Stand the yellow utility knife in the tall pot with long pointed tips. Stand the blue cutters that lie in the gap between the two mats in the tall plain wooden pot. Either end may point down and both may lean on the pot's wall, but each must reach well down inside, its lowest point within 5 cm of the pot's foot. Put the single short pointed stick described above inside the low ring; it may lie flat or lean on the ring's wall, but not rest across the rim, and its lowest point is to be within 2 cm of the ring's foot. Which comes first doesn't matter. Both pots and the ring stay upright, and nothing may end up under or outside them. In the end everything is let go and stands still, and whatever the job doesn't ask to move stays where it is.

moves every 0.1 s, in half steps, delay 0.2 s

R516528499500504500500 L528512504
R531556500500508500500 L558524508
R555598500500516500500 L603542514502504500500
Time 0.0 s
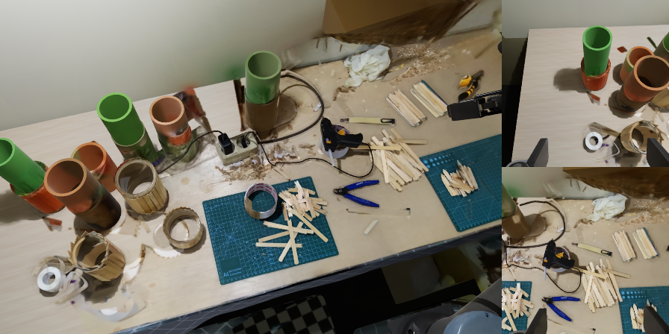C565 R600649350488588547597499526087 L385649292486588546597503524088

R574630499500522500500 L641558518506510501500
R582644499500526500500 L673570523515524505495
R582646499500528500500 L695578525523538507495
R572626499500524500500 L709582526532552511491
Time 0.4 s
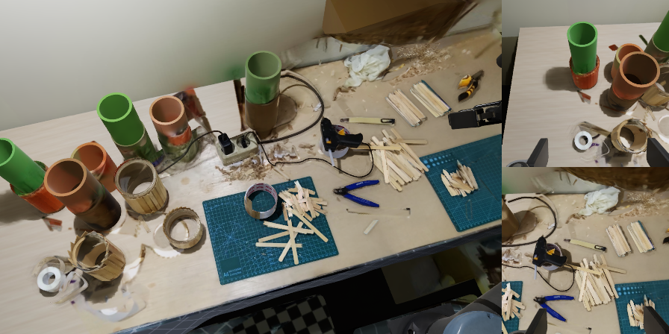C565 R606659351491588547598499521087 L395654293487587547597503522088

R560604498500518500500 L715584528538562514491
R541572499500512500500 L719586528539566519489
R527544500500506500500 L721586527541566521492
R515524499 L723586527536562522490
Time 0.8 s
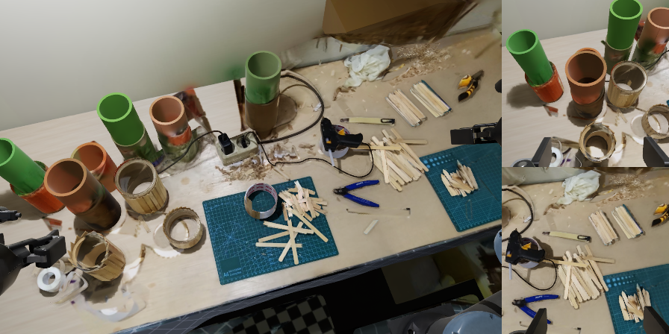C565 R614675351496588548599499511087 L419663297493580559600506504082

R508512500 L724586525534560524491
R504506501 L724586523528554522490
L724586521524550522492
L724588521519546518490
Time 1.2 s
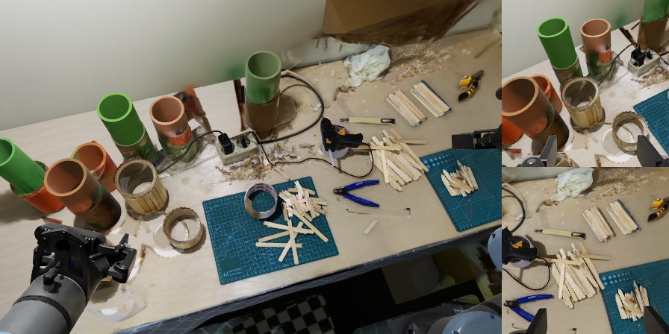C565 R617679350496588548600499509087 L446673301503570571596517479074

L725588520515542517492
L725590520507538516490
L724590521501534515492
L724590523493532513490
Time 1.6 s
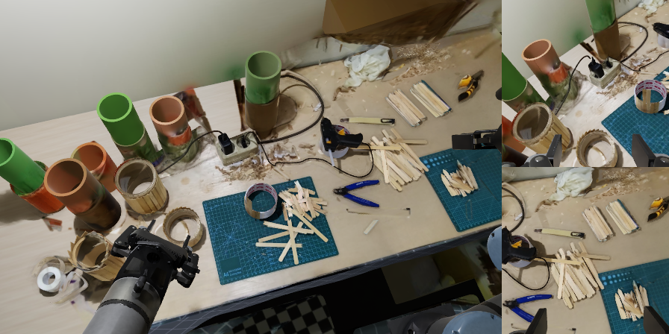C565 R617679351496588548600499509087 L472684305512565575589527462065

L724590523487528512492
L722592525479526510490
L722594525472524506492
L719598526464522505490
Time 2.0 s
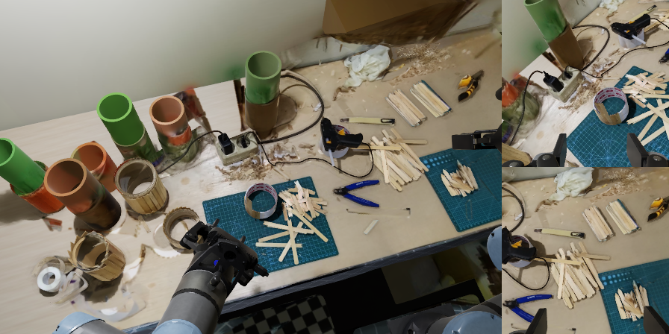C565 R617679351496588548600499509087 L499694308519567572581531450057

L717602526456518503492
L717604526449516501490
L715608528441512500493
L711612529441508500491
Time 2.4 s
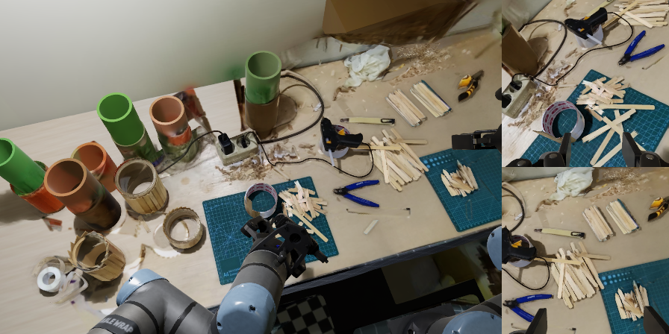C565 R617679351496588548600499509087 L525706311523577560575525439049

L706616530443506500493
L698620532453504498494
L691624535465502499500
L664624535478502499500
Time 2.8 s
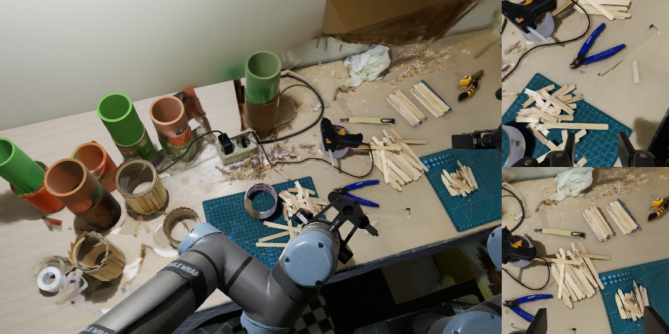C565 R617679351496588548600499509087 L550719315526589539573509432042

L640622536488500499500
L602608530494500501500
L570596525
L543566517
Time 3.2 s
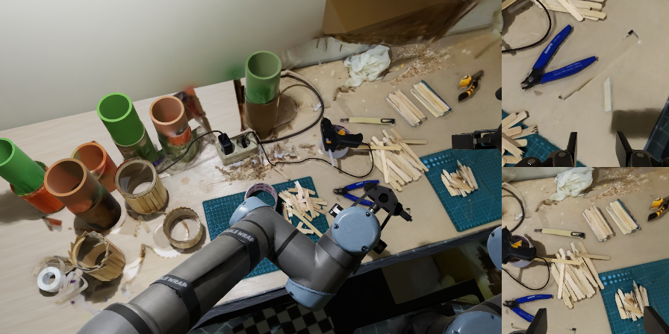C565 R617679351496588548600499509087 L571733320526592528572501431039

L524544511
L513524507
L507512504
L504506501
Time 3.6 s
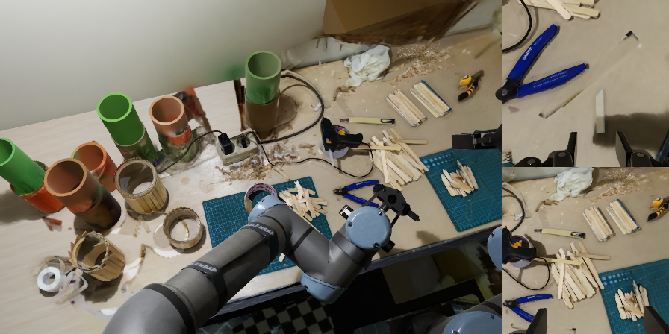C565 R617679351496588548600499509087 L577743322526593527572500431039

L504502501
hold
hold
hold
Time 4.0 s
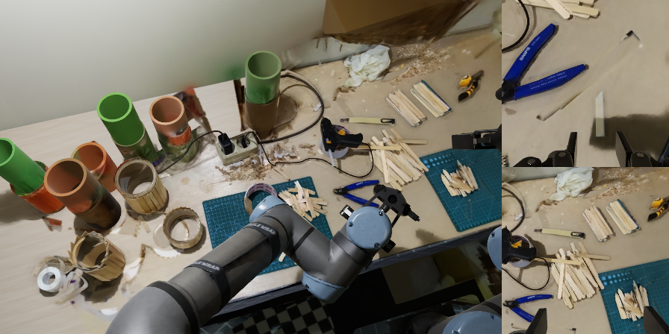C565 R617679351496588548600499509087 L578744323526593527572500431039

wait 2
L507510504500500500492
L515522505500500500492
L521532509500500500484
L523540509500498500484
L518538510500498500489
L514534509500500500493
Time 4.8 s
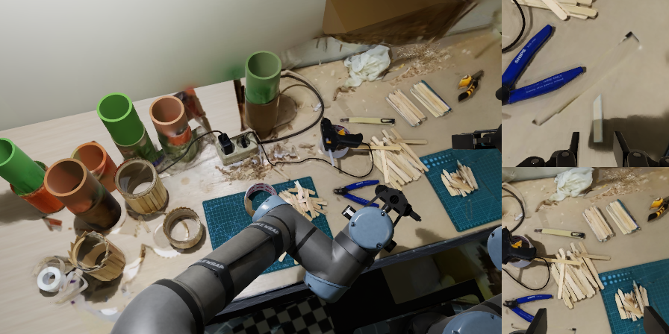C565 R617679351496588548600499509087 L579746323526593527572500431033

L511526506
L507520506
L505516503
L503512503
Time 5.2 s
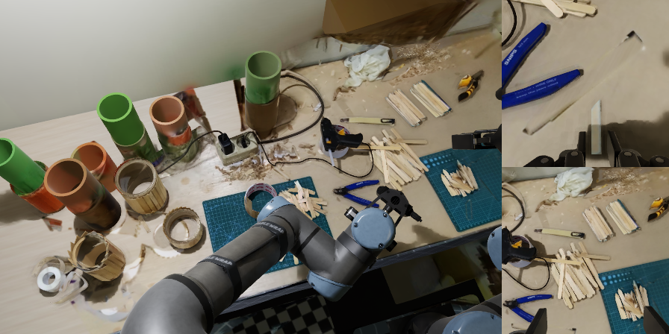C565 R617679351496588548600499509087 L581750324526593527572500431023

L502508502
L502506502
L502506500
L502504500
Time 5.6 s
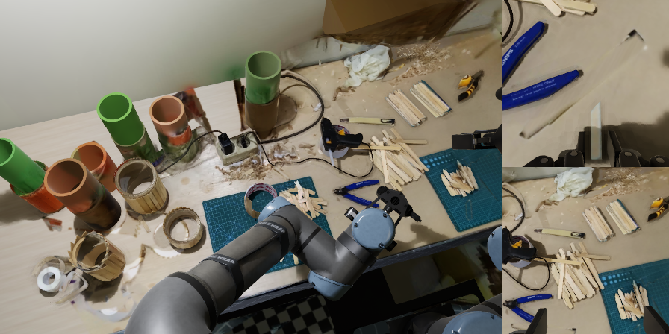C565 R617679351496588548600499509087 L582751325526593527572500431024

hold
hold
L500502500498500500477
L500502500498500500477
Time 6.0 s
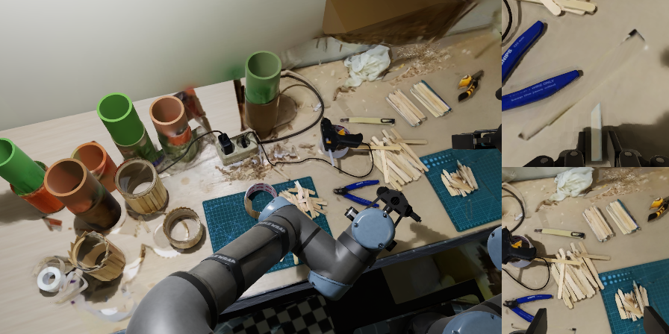C565 R617679351496588548600499509087 L582752325526593527572500431024

L500500500500500500477
hold
L498500502500498500486
L498500502500498500492
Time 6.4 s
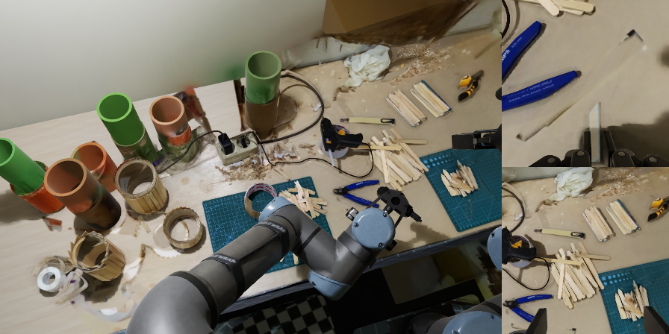C565 R617679351496588548600499509087 L582752325526593527572500431011

L498500502500498500492
L498500500500500500492
hold
hold
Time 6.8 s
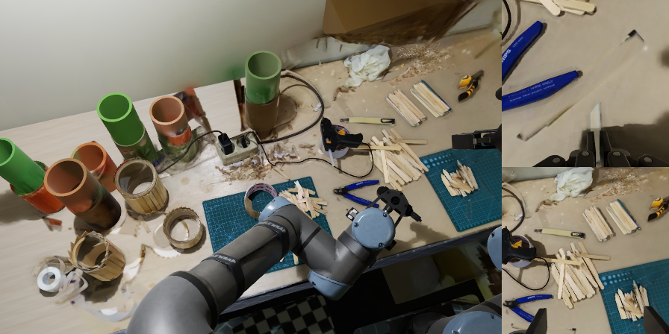C565 R617679351496588548600499509087 L582752325526593527573500431008

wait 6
L500478500
L500456500
L482418500
L465386503502500502492
L420370503504510519492
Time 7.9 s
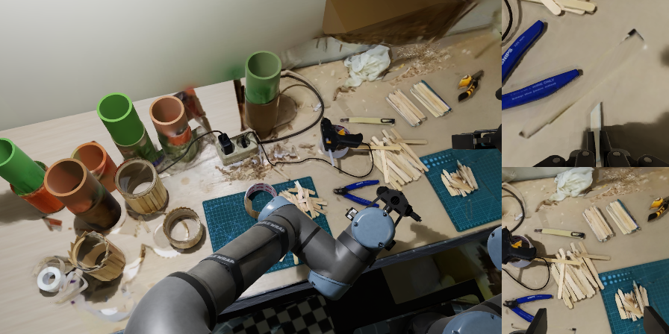C565 R617679351496588548600499509087 L582750324526593527572500431008

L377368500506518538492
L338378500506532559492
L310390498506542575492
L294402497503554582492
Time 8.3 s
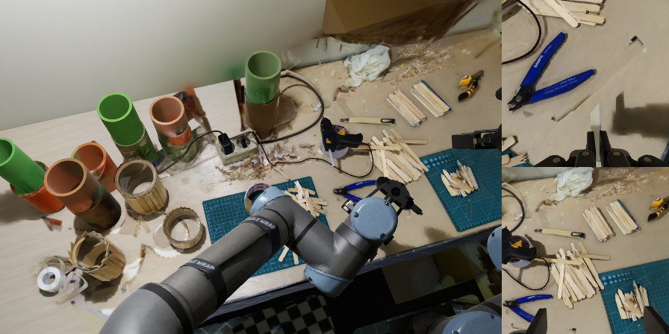C565 R617679351496588548600499509087 L573736325520594527570506429008

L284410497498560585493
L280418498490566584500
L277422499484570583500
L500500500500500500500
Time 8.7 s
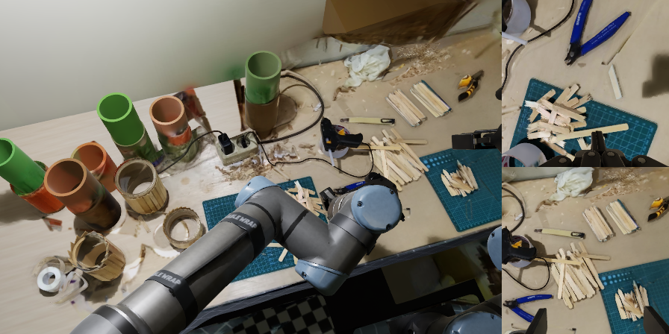C565 R617679351496588548600499509087 L549724325494596527548527417000

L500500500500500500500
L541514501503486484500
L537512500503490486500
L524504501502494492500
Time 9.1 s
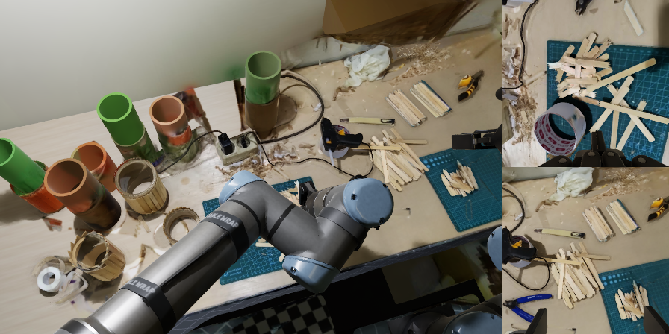C565 R617679351496588548600499509087 L535720324481595526531531410000

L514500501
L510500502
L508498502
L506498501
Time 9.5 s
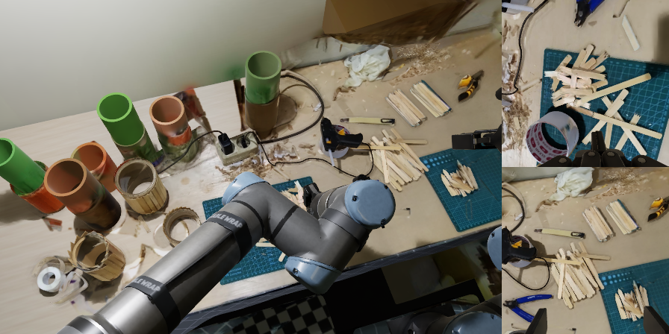C565 R617679351496588548600499509087 L539721324484595526535530411000

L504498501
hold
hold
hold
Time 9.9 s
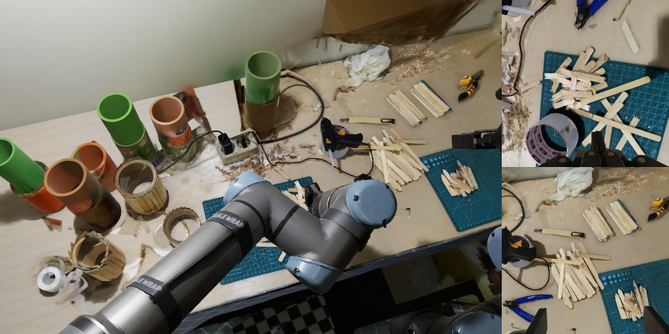C565 R617679351496588548600499509087 L539721324485595526536530412000

hold
L518518502501494494522
L538534506501488488522
L566558508502472470528
L590574511501460455528
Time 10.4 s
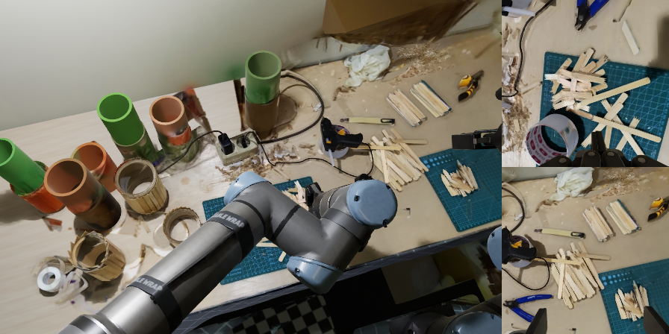C565 R617679351496588548600499509087 L540721325485595527536530412000

L604584512503450439524
L610592511501446429511
L604590512499448426512
L598584513499450426510
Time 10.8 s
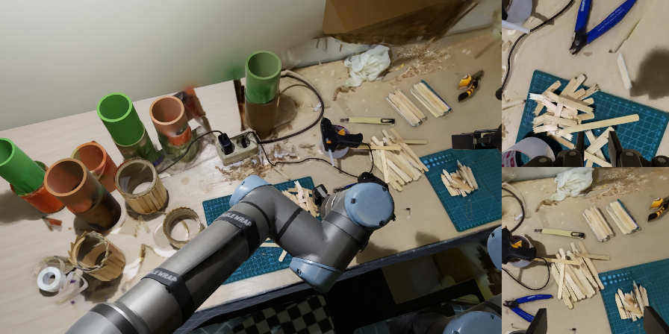C565 R617679351496588548600499509087 L550729326497596527553524419027

L581570511498462440507
L566558508499472457505
L544540505500484473500
L526526502499490485500
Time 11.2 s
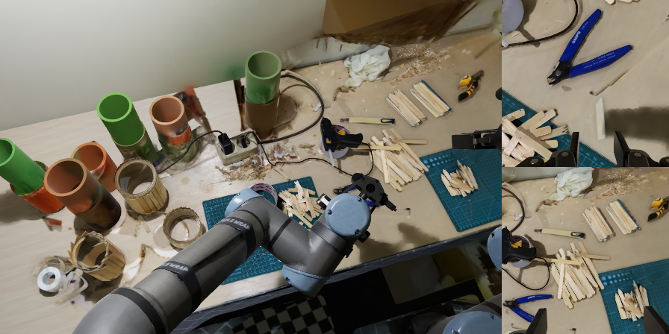C565 R617679351496588548600499509087 L562739328520594529573505432036

L512516501500496492500
L504510499
L500506498
L498504498
